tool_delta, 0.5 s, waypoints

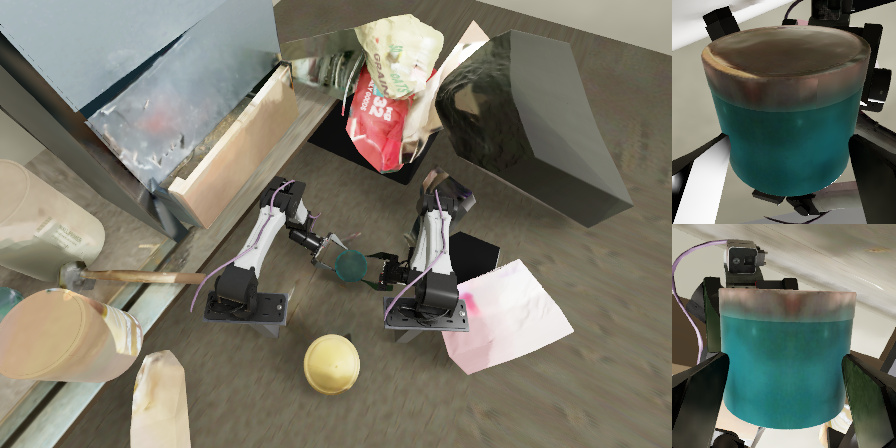R 101 1125 405, -75 56 36, -17 36 -92, 81. L -2 1114 440, 84 39 -37, 51 -34 79, 84. Camera 1234, -1 89 46, 100 1 0

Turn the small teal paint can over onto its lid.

R517497505489522543499 L523500526536532469498
